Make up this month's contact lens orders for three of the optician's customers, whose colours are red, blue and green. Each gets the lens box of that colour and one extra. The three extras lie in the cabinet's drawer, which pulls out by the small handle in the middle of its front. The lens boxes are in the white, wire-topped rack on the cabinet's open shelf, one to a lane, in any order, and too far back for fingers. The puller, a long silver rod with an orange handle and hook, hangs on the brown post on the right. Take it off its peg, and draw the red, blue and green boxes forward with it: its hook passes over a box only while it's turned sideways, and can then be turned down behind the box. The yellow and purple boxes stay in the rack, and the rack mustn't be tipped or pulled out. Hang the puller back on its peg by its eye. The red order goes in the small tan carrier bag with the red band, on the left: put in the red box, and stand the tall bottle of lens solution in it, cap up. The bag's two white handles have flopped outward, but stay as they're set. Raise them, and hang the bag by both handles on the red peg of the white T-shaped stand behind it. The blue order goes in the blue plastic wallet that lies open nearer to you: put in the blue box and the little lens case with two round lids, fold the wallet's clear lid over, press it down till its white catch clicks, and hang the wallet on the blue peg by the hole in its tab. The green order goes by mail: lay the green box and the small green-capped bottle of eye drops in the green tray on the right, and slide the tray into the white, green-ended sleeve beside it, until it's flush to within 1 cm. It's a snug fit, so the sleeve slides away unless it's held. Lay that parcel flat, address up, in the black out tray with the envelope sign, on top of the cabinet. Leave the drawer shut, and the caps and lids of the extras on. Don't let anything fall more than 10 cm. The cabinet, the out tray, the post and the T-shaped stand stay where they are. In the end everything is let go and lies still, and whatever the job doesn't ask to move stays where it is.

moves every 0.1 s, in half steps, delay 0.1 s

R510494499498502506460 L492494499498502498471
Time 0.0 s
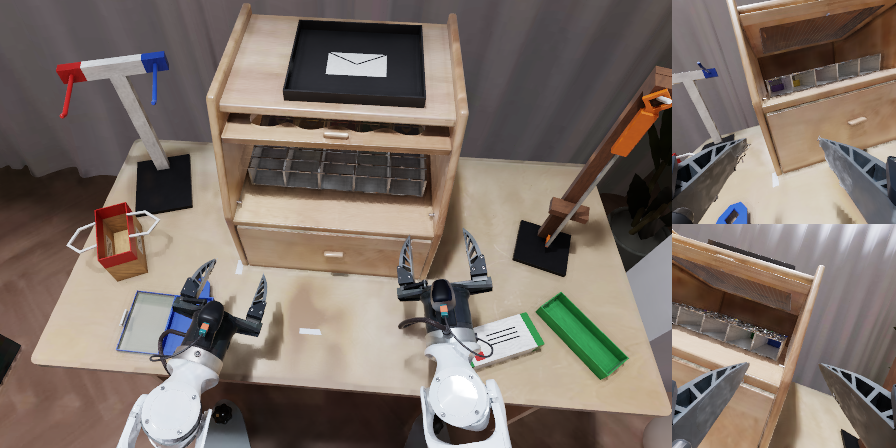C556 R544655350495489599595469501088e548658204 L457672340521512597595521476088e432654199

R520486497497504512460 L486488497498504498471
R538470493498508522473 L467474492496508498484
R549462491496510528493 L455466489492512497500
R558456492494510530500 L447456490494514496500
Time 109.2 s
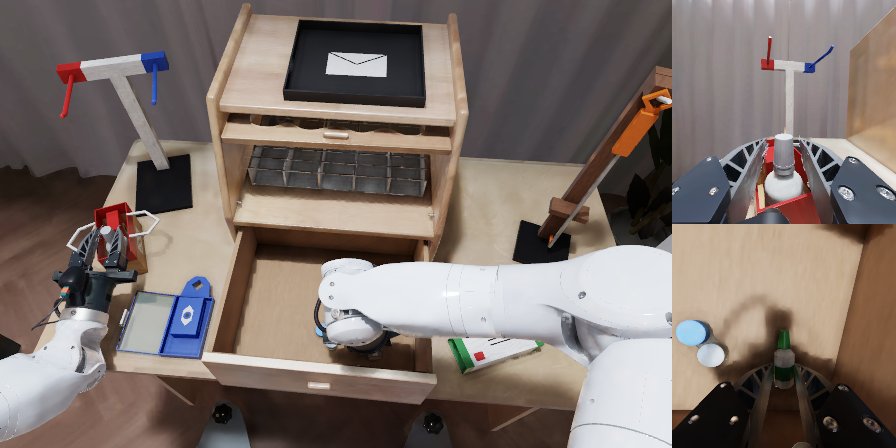C556 R519701314516598510598483508024e574599288 L389678365499489599600500501039e381622252

R502478500
R498454502
R498438502
R498446504
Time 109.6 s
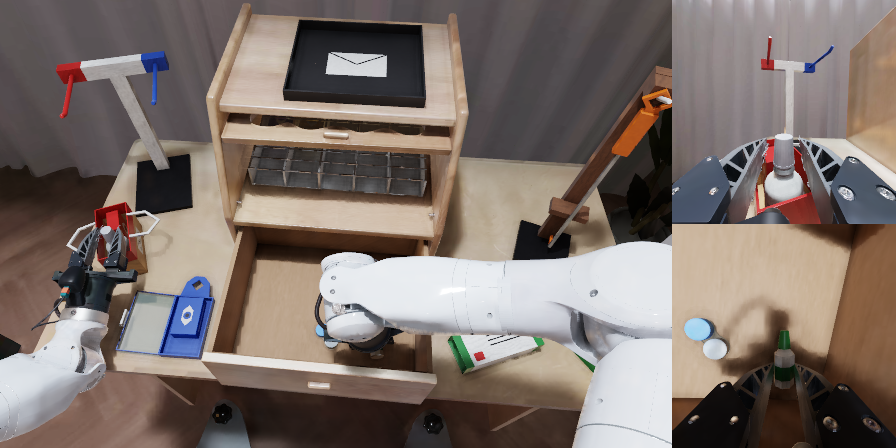C556 R520696313517598509598483508024e575596288 L389678365499489599600500501039e381622252

R496462504e500464502
R498480502e496474502
R500492504
hold
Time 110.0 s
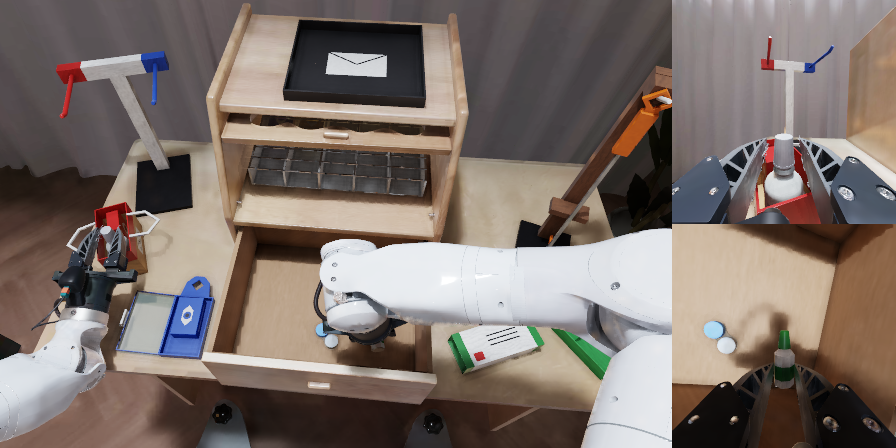C556 R520689314516598510598483508024e576591288 L389678365499489599600500501039e381622252

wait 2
R502488504504494500490 L500490496
R506478506506488502490 L500478494
R517458509510478503490 L503460488
R523444512516472503490 L509448485498500498500
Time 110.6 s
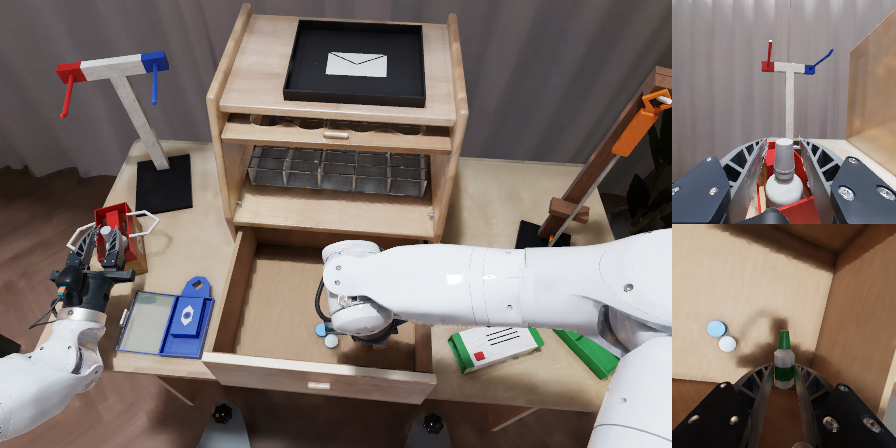C556 R521686314515598514598483514024e578588286 L389675364499490599600500501039e379620250

R523436514518468503490e547452461 L531458484490500497528e476462468
R521434513516466503490e549456454 L553472486484500497528e480468469
R527438512516470503490 L567482485479500493516
R529446510516472503490 L569486485479500493500
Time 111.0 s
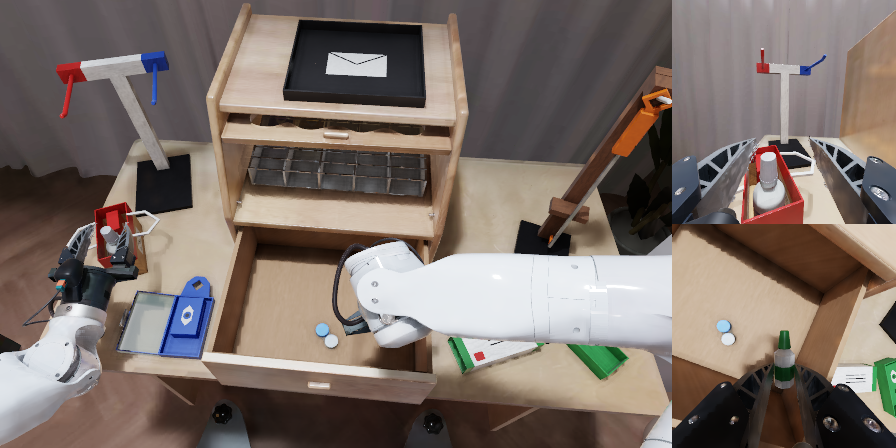C556 R526673318507595529592482535024e589581277 L395669360498500600600498502066e375613245

R535456508512476501490 L571488485479500493500
R536464505508480501490 L571488485477500494500
R542476505506486502490 L571486485478500496500
R546486505504490502490 L571486487480500495500
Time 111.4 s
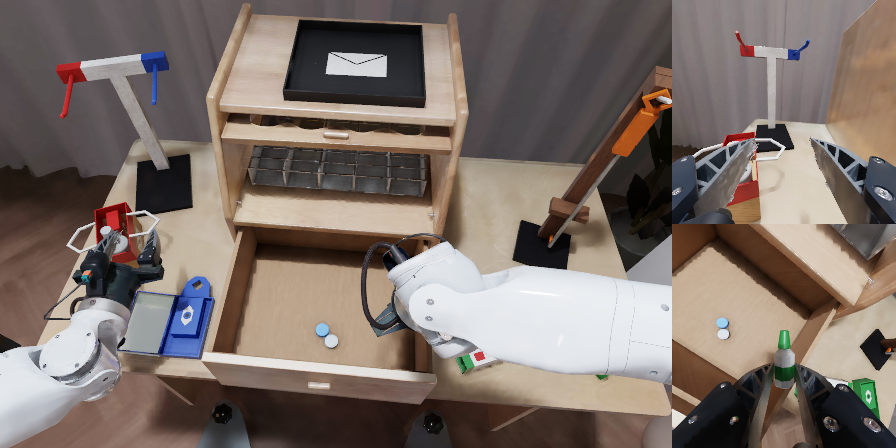C556 R533665320500593538585480549024e599580265 L409669357497518598600495503067e373608244

R552498502500494502490 L569486487479500493500
R556506500496498500490 L571486487479500493500
R562516500494502500490 L573486487480502497500
R566522501494504500490 L573486485480504497500
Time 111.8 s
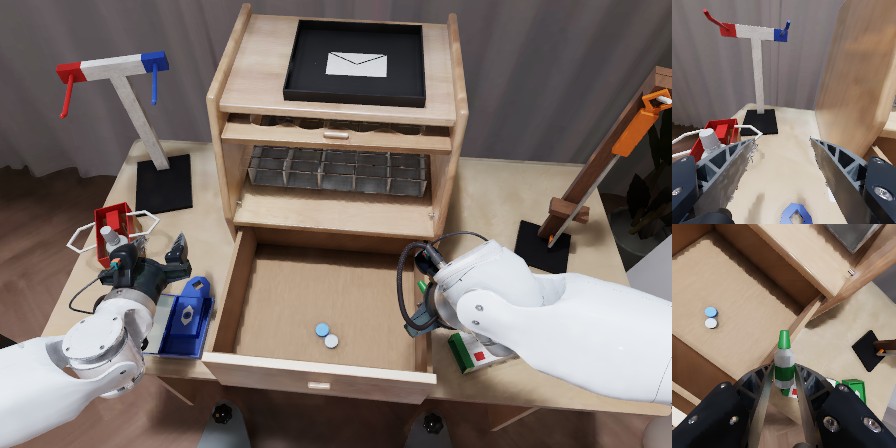C556 R544665320498593537583481553024e606583253 L423668354498535594600493505067e373608246

R570528497492506499490 L571486485480506499500
R568528497490506499490 L571486485480510501500
R568526499490506499490 L569486485480512505500e513526517
R570526499492506499490 L567486483480514507500e517530521
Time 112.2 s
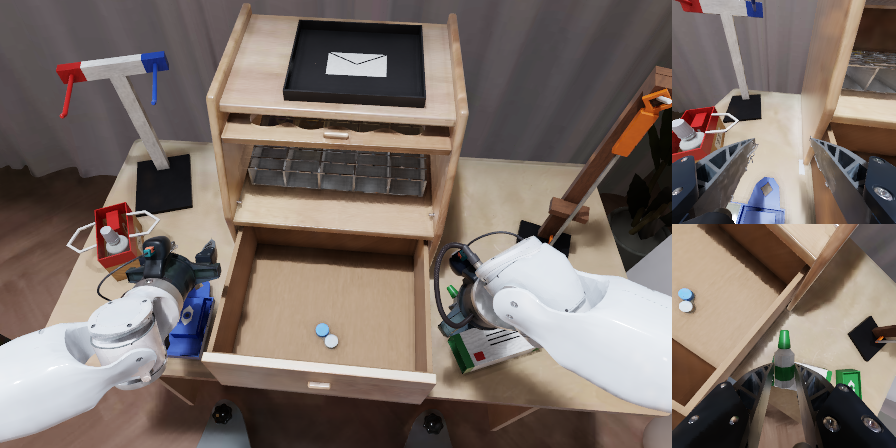C556 R557670320499595532584483552024e609586245 L438667350502550586600495501067e376611250

R568528497492506501490 L569488481480516507500
R568526497492506501490 L567486483483518509500
R572524501492506499490 L567488483483520509500
R572526499492508497490 L563494482481522511500
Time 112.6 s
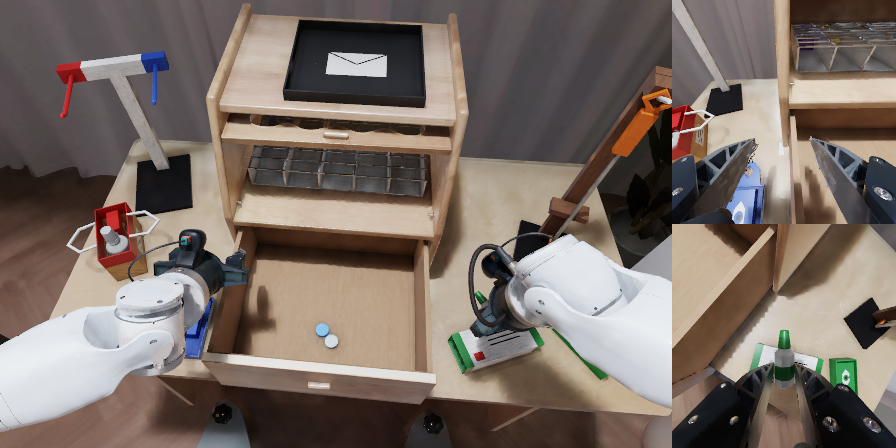C556 R570675319499596526585487551024e610586240 L452666345508564576599501488067e380617256

R572526499492508497490 L561498480481522511500
R570526499492506499490 L559504478481522511500
R570524499492506499490 L554514476479522513500
R570524499492506501490 L552518476479522513500
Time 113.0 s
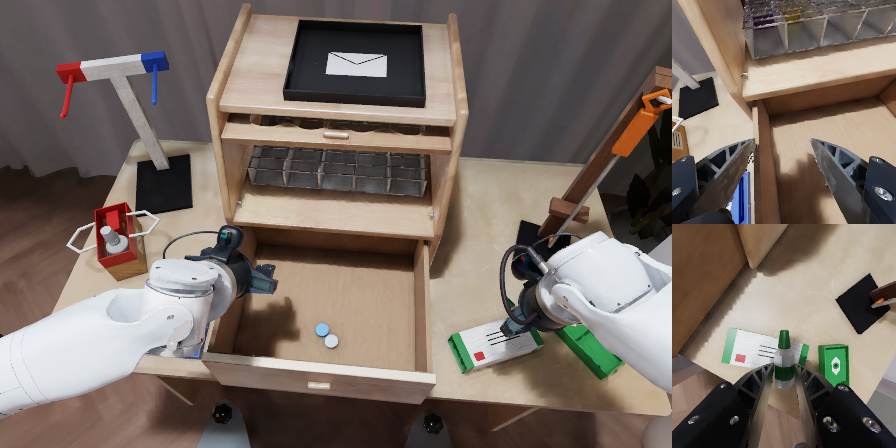C556 R584681319502598520587488549024e610585239 L465667340514577563595506471067e386620265

R570524499494504500490 L550524474479522513500
R572524497494504498490 L548528473479522513500
R570522491494504500490 L546534471477522514500
R570520491494502500490 L542536471477522514500e536482550
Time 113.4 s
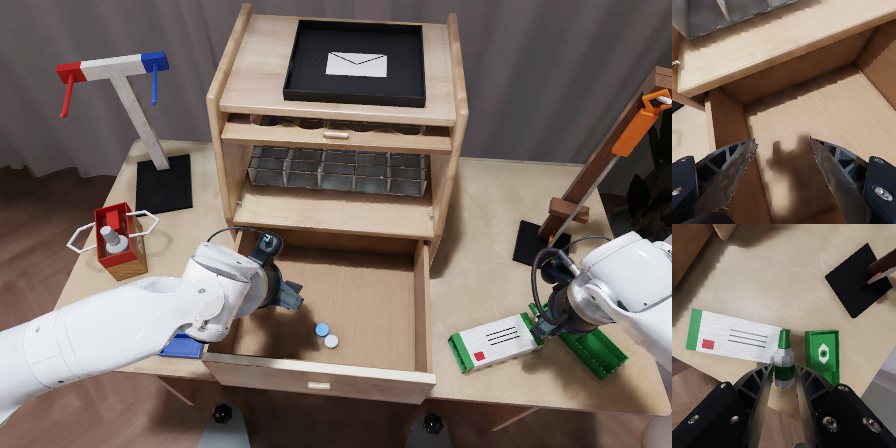C556 R597686318501599515587491548024e610585239 L476673333516588546588509453067e394623274

R569520487496500502490e500492500 L542538473477524514500e536472552
R569518485496498504490 L540538473477524514500
R571516481496496502490 L542538471477522514500
R565512483498496502490 L534534476481520513500
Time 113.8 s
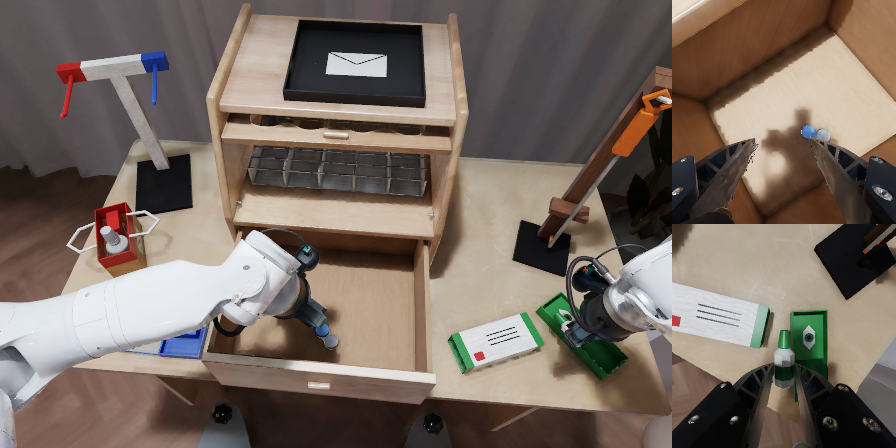C556 R610690316498599512586495550024e610585239 L486681326514596526577506437067e403620283

R543510487 L523522486489512509500e531466536
R537508487498500502490 L517518491490510507500e524458534
R533506488498496504490 L513518491491512509500
R533506490 L513520487491510509500
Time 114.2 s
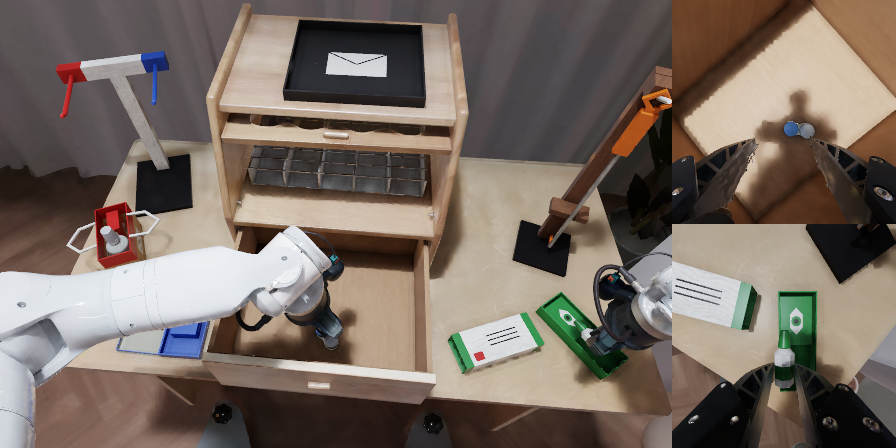C556 R619692313495599511585498552024e610585239 L492686322511598514570503429067e411616290

R526506492 L511514491492506507500
R520506493500498500490 L508510495496506504500e517464521
R516504495 L504506500498504502500e512456521
R516504495498500502490 L500506502498504504500
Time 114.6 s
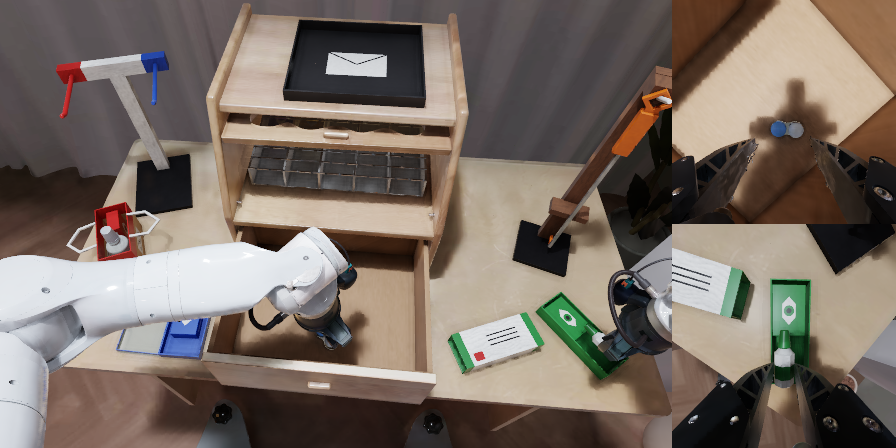C556 R623693312494599511584499554024e610585239 L495689319508599508566501425067e415613294

R516504493 L504508498496504504500
R518504493 L508508495496504504500e521472517
R516504495500498500490 L508508495496504504500e521464519
R512502495 L498504502
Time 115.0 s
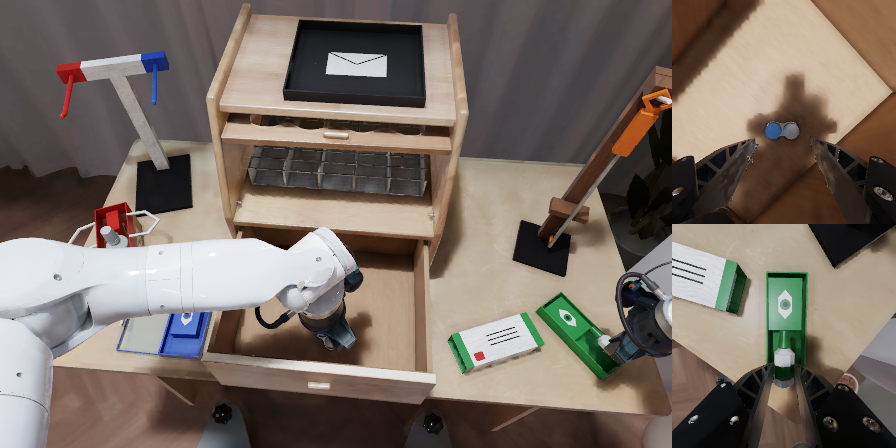C556 R626694311493599511584500554024e610585239 L497690318507600505564499423067e419608296

R506500498 L496502502
hold
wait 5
R502516500
R502528500
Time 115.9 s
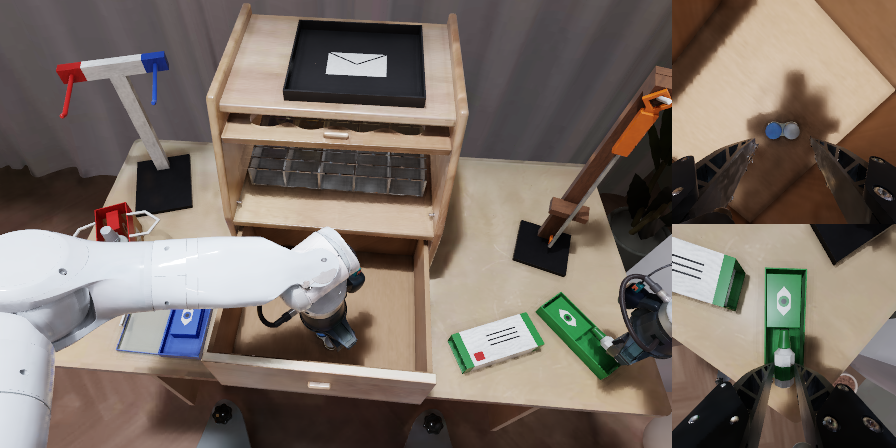C556 R627694310493599511584500555024e610585240 L496690318505600504563500422067e420606297

R500524496
R500520498
R500520500
R500518498498502500490
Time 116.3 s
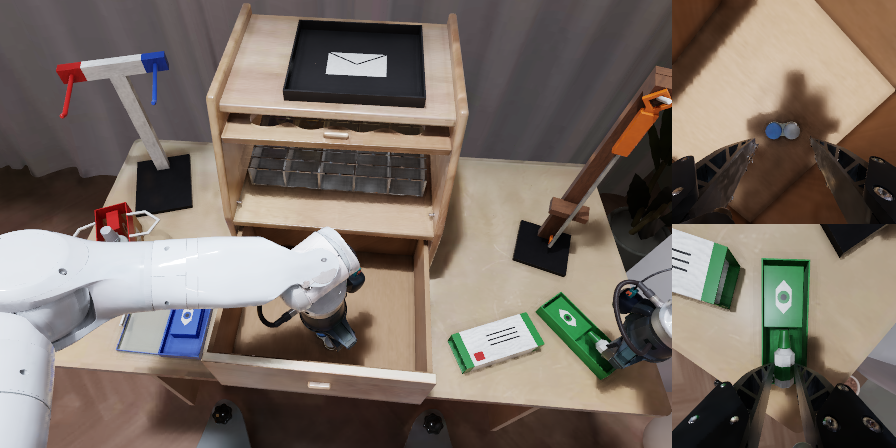C556 R627699310493599511584500555024e610586243 L496690318505600504563500422067e420606297

R500516498
R500514502
R500516500
R500516500
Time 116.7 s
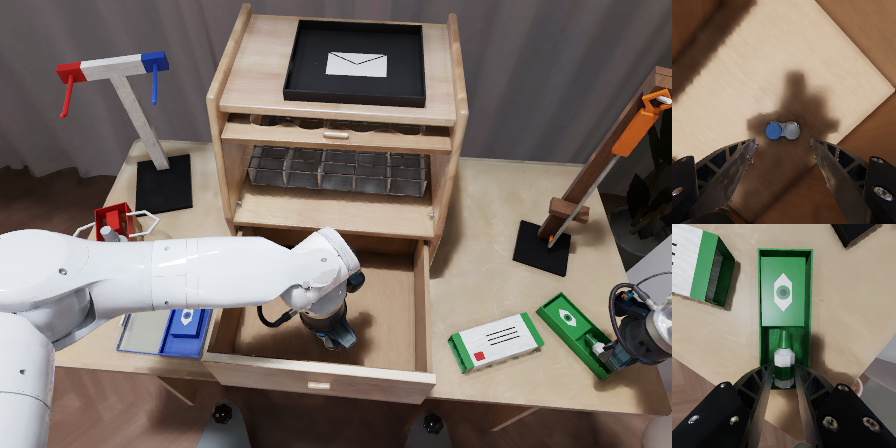C556 R627702310493599510584501554024e609586245 L496690318505600504563500422067e420606297

R500512500
R500504500500498500514
R500500502502498500508
hold
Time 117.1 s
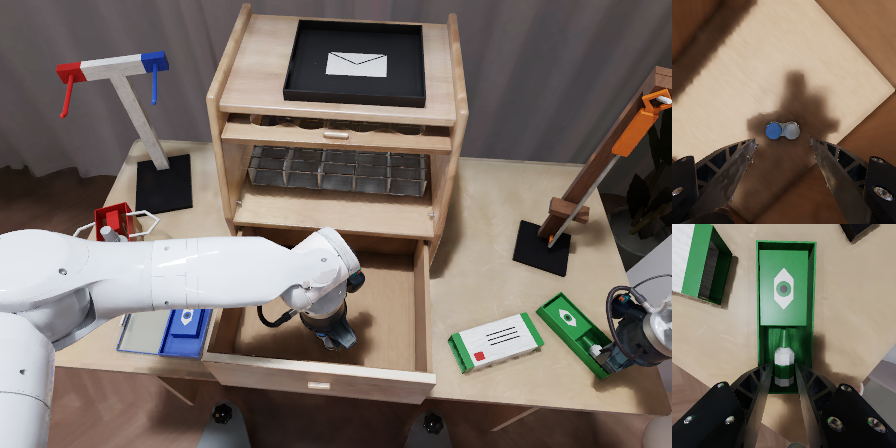C556 R627704310493599510584500554030e609587246 L496690318505600504563500422067e420606297

hold
hold
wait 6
L500516502496500502500
L502532504492500507500
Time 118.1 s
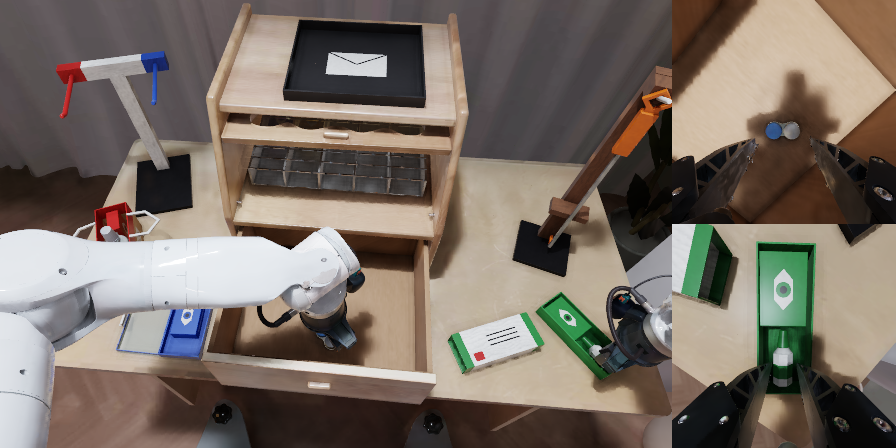C556 R627704310493599511584500554031e609587246 L496691319505600504563500423067e421606297

L502546502493500509500e537496511
L502550500494498506500e537492511
L496536504
L500522500
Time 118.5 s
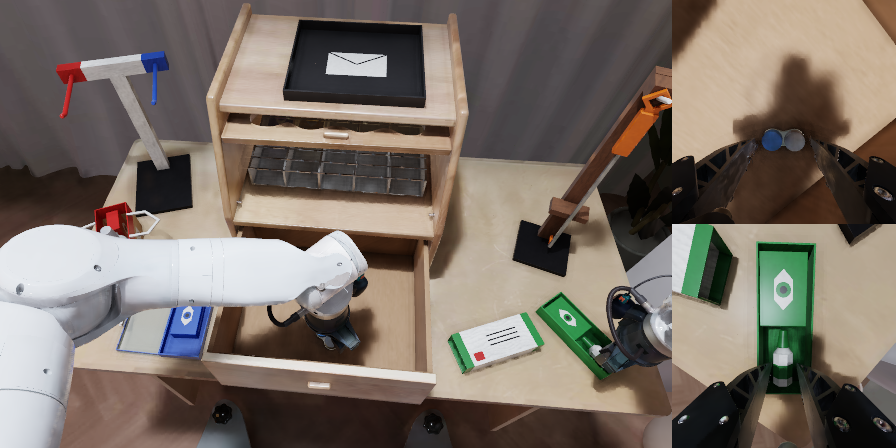C556 R627704310493599511584500554031e609587246 L497699319500600500564500423067e426606299

L502512498500500500478
L504504496500502500478e506486506
L502502496500502500488e506484506
L502502496500502500492
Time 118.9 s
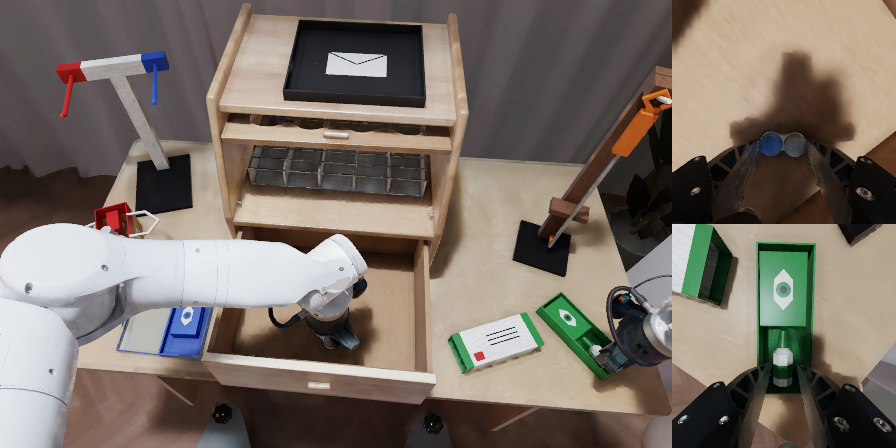C556 R627704310493599511584500554031e609587246 L497701320500600501564500423053e428606299

L502502496498500500492
L502502496498500500492
L502490496
L502478496
